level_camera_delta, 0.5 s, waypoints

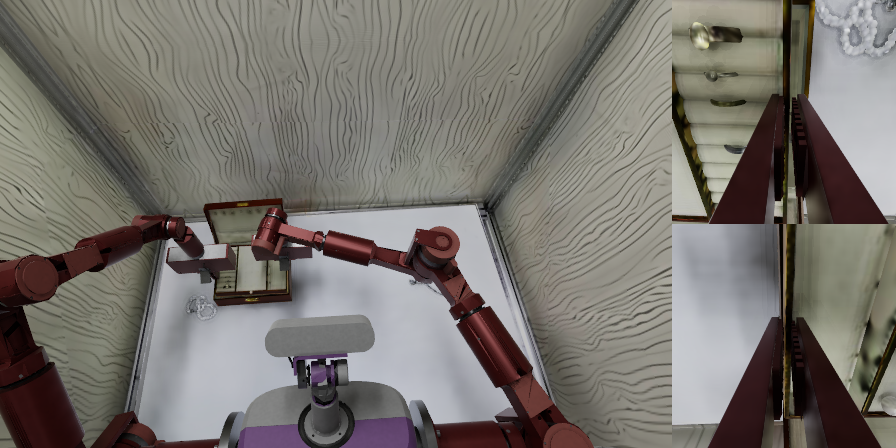R -159 1037 443, -5 100 3, -100 -4 -7, 4. L -370 1033 401, 0 100 0, -100 0 -7, 3. Camera 1142, -1 87 49, 100 1 0

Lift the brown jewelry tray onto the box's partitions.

R494502502499501500496 L496500500500499500497
